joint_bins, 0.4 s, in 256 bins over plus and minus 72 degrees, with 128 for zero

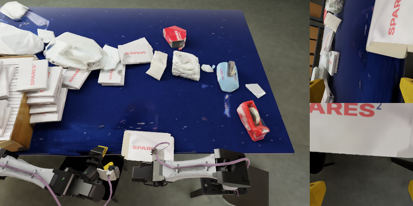R joints 87 104 67 -52 21 86, 77 -27 57, 36 -2 -93, 0 -100 2, 94. L joints -105 31 21 -54 -60 5, 107 192 143, 77 -45 -45, -56 -16 -81, 84. Camera -93 4 977, 49 -2 -87, -1 -100 2

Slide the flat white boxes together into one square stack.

129 143 133 137 128 129 254 195 117 147 135 180 186 255
